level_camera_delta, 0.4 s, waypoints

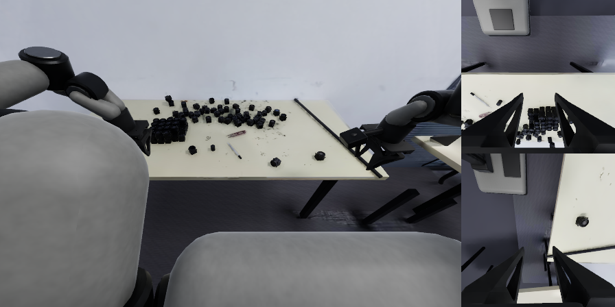R 382 347 307, 0 100 0, -9 0 100, 48. L -271 340 333, 0 100 0, -100 0 0, 54. Base. Camera 510, 0 72 69, 100 0 0

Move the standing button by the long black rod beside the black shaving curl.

R500500500500500500501 L500500500500500500501 B521501500
